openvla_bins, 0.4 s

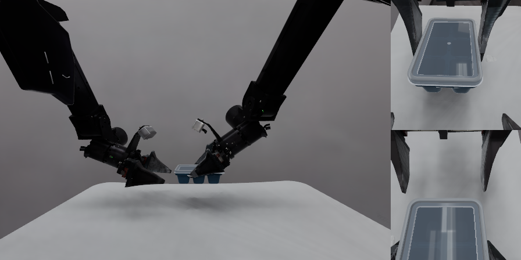R 1 101 455, -81 58 4, 4 -2 100, 68. L -81 113 455, 93 35 -2, -3 2 -100, 88. Camera 202, -1 -100 -3

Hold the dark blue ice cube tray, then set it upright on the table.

128 128 128 128 128 128 78 139 131 129 128 130 125 255
